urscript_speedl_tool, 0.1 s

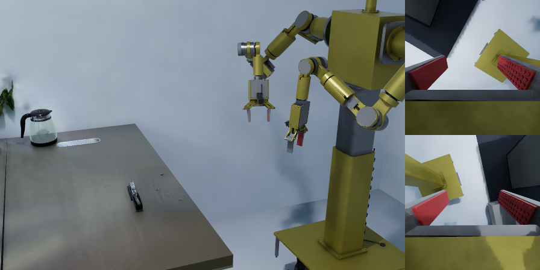R 269 704 2108, 2 96 -27, -100 0 -10, 83. L 378 712 1781, -5 100 4, 58 0 82, 83. Base. Camera 872, 0 34 94, 100 0 0

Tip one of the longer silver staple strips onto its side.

speedl(in_tool([0.000, 0.000, 0.000, 0.00, 0.00, 0.00]), a=5) # right
rq_move(0) # right
speedl(in_tool([0.000, 0.000, 0.000, 0.00, 0.00, 0.00]), a=5) # left
rq_move(0) # left
set_base([0.049, 0.001, 0.01])
